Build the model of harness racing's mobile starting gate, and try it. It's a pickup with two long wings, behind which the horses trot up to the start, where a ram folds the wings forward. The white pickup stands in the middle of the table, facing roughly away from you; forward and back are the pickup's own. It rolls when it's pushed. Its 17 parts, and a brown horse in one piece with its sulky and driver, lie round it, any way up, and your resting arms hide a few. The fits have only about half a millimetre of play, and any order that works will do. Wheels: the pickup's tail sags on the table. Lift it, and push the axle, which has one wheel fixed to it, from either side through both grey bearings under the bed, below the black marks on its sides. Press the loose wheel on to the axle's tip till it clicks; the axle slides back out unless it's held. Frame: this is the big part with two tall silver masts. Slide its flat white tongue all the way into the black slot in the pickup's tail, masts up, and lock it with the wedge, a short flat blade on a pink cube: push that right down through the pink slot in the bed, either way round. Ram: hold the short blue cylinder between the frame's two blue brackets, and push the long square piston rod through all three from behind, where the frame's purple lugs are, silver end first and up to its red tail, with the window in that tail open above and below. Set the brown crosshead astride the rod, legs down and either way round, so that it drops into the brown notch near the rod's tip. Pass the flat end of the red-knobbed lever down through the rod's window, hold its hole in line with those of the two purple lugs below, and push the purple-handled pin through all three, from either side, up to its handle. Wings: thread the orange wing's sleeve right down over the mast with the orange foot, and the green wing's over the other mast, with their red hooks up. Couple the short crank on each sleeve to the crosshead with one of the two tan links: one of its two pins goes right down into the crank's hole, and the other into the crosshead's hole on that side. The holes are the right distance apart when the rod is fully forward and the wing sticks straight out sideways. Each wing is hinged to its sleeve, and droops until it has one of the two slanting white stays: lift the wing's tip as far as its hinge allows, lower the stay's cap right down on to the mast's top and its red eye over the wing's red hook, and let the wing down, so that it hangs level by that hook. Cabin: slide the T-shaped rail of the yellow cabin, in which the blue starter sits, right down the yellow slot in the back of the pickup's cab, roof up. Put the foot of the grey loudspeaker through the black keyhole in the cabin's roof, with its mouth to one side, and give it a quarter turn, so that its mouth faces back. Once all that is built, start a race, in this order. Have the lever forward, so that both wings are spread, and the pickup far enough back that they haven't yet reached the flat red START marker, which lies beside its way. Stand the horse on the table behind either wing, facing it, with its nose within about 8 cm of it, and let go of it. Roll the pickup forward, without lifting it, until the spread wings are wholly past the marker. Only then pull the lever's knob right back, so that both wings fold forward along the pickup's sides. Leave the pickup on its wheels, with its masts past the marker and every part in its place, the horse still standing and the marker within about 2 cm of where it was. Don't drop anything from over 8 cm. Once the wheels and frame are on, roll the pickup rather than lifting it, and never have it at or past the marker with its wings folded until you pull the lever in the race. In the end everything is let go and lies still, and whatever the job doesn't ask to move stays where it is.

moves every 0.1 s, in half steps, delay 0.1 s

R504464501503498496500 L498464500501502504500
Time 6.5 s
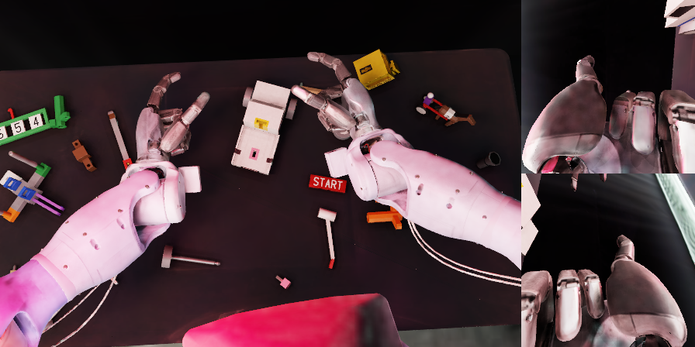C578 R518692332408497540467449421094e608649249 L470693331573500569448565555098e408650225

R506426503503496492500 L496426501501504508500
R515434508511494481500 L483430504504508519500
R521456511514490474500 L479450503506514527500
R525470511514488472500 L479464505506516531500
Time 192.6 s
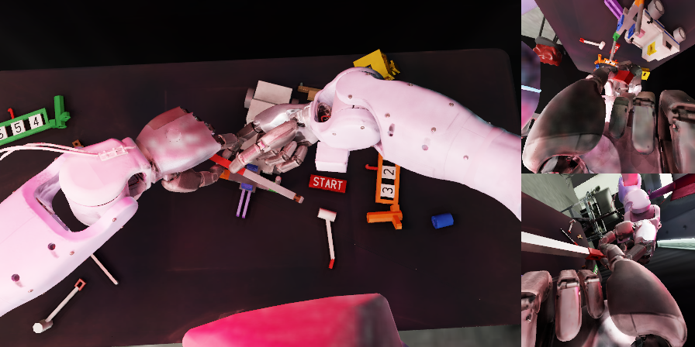C578 R490679291427510432522410462026e591624265 L486678292538592506540478589011e395630217

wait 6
R509500507
R518500517
R522500517502500498500
R522500515
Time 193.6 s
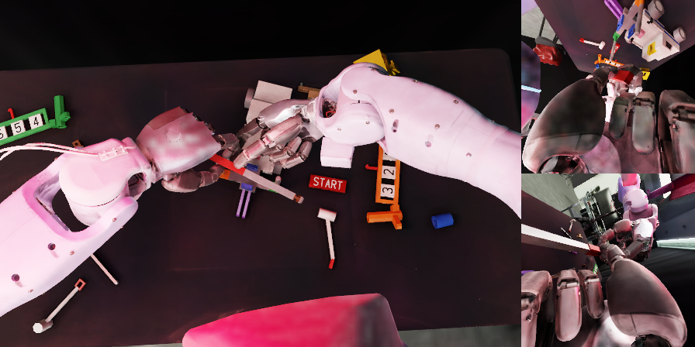C578 R493679293427511432522410462026e592624265 L486678292538592506540478589011e395630217

R522502513504498497500
R525504509505496495500e500480500
R526506505507496495500e500478500 L490500499
R524506501509496495500 L480500497
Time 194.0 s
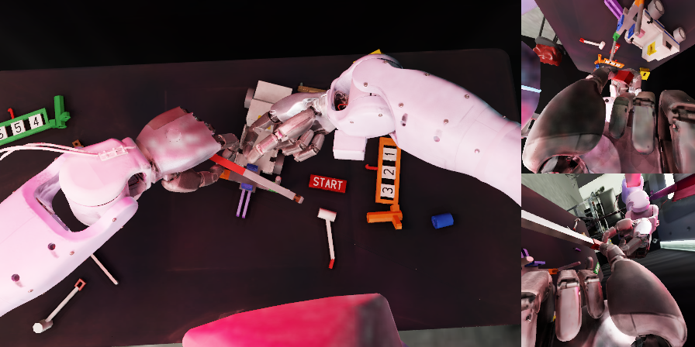C578 R498680296429515431520411459027e593622264 L485678292538592506540478589011e395630217

R525508497509494493507 L476500497
R525510497509494491507 L476500497
R525510495509494491507 L476500499
R525510495509494491505 L476500499
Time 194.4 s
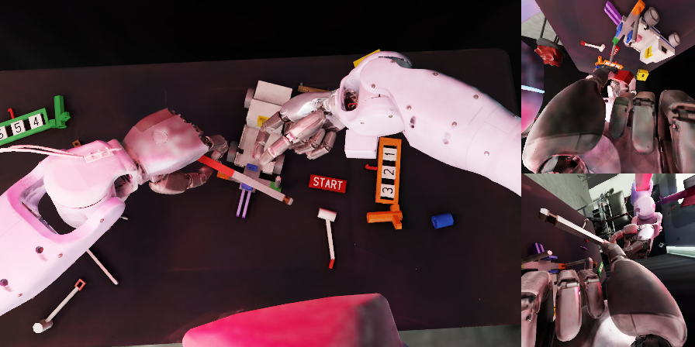C578 R503682295433524430517413454033e595620264 L481679291538592506540478589011e394629214

R523510495509494491506 L476500497
R523510493509494491500 L476500497
R523510493509494493506 L486500500
R523512495509494493500 L496500499
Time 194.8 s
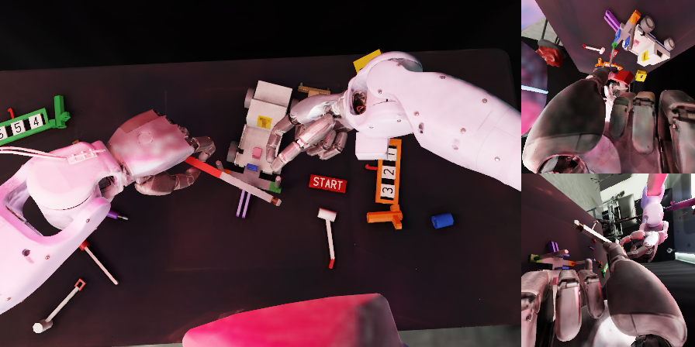C578 R509684294438533429514415449040e597617262 L476679291538592506540478589011e393628211

R523512495509494491500e504480497
R525510495511494491500e507478495
R523508495511494491500
R523510493509494491500
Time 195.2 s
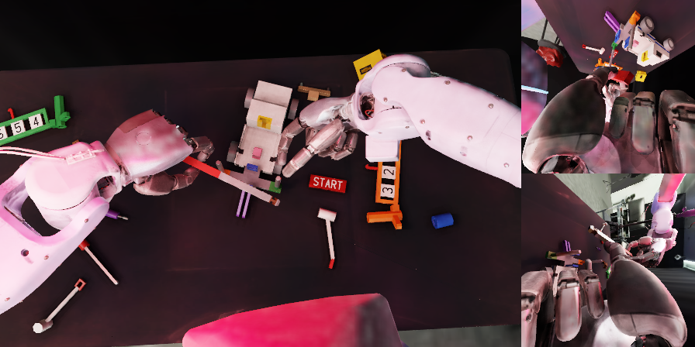C578 R514687293444542429511419443043e599614261 L476679291538592506540478589011e392628211

R523512493509494491500
R525512495509494491500
R525510495509494491500
R523510495511494493500
